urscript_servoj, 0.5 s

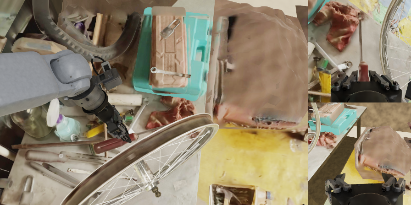R joints -117 71 72 135 23 -33 -37, 297 -343 133, 77 19 -61, 26 -97 3, 90. L joints 130 61 -62 -85 -96 29 39, 449 97 94, -19 -41 -89, -83 -41 37, 27. Camera 211 -10 911, 40 5 -91, 12 -99 0
servoj([-2.0381, 1.2388, 1.2504, 2.3475, 0.3941, -0.5723, -0.6488]) # right
rq_move(0) # right
servoj([2.2615, 1.0723, -1.0800, -1.4909, -1.6679, 0.5028, 0.6853]) # left
rq_move(177) # left

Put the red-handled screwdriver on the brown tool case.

servoj([2.2013, 1.1523, -1.0748, -1.3918, -1.6355, 0.4830, 0.7589]) # left
rq_move(255) # left
